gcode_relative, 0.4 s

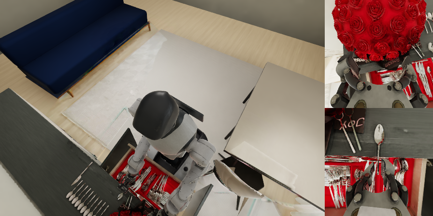R 404 -60 106, 61 7 -79, 10 -99 0, 18. L 459 247 238, 81 -12 -57, -15 -99 -2, 121. Camera 332 214 1398, -41 -33 -85, -62 79 0

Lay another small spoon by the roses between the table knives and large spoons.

T1 G91 G1 X2.3 Y-0.4 Z-14.9 A0.1 B0.0 C0.1 S0.0
